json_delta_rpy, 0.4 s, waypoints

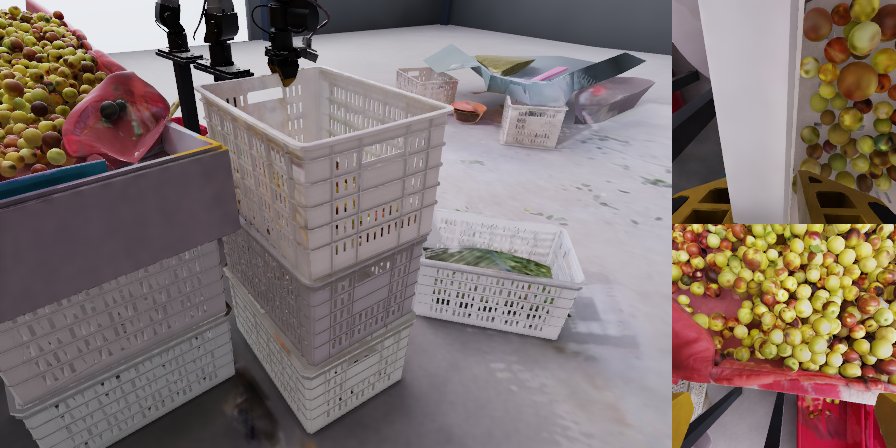R 269 -172 427, 47 2 -88, 4 -100 -1, 94. L -71 339 115, -5 -4 -100, 13 99 -4, 15. Camera 658 1315 405, -59 -61 -53, -73 69 2

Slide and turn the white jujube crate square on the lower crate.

{"right": {"position": {"x": 0.1, "y": -0.1, "z": 0.1}}, "left": {"position": {"x": 7.6, "y": 22.8, "z": 19.7}, "rotation": {"roll": 1.2, "pitch": -1.9, "yaw": 0.5}, "grip": 0.00}}
